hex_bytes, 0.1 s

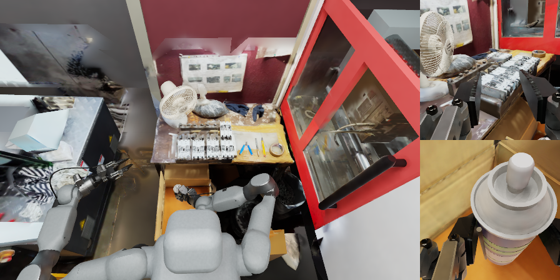R -173 1369 529, -55 65 53, 69 0 72, 53. L -390 1001 535, 79 7 61, 61 0 -79, 37. Camera 1283, 2 83 56, 100 -3 0

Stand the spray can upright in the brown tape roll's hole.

7FD7FE7FD800800800E128008008008008008009E7
